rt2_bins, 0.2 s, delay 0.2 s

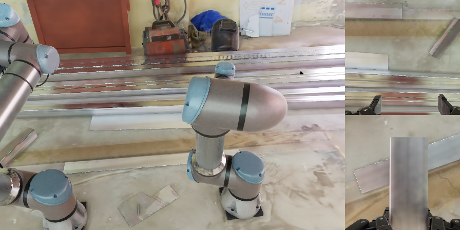R 324 -309 104, 1 0 -100, 36 93 0, 52. L 373 387 415, 46 1 -89, 0 100 1, 87. Camera -624 13 1000, 76 -9 -64, -12 -99 0

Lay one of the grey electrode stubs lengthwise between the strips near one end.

0 123 125 125 128 129 115 223 128 128 128 128 128 128 1
